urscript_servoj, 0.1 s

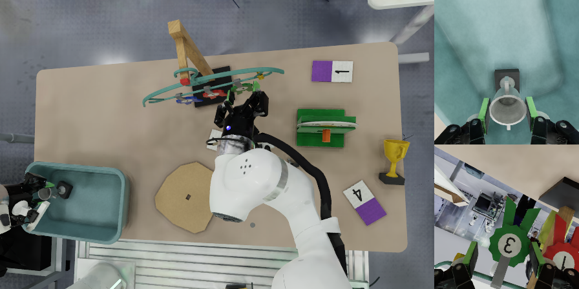R joints 37 11 -12 -120 -113 153 -75, 655 -140 137, 89 -6 -46, -16 90 -41, 74. L joints -27 -37 40 -155 26 122 107, 355 488 90, 1 0 -100, -92 40 -1, 50. Camera 467 -210 860, 5 19 -98, 1 -98 -19
servoj([0.6538, 0.1887, -0.2154, -2.0910, -1.9700, 2.6769, -1.3154]) # right
rq_move(39) # right
servoj([-0.4735, -0.6532, 0.6907, -2.6997, 0.4603, 2.1353, 1.8751]) # left
rq_move(108) # left

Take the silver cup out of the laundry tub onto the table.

servoj([0.6509, 0.1886, -0.2157, -2.0883, -1.9520, 2.6843, -1.3358]) # right
rq_move(25) # right
rq_move(226) # left
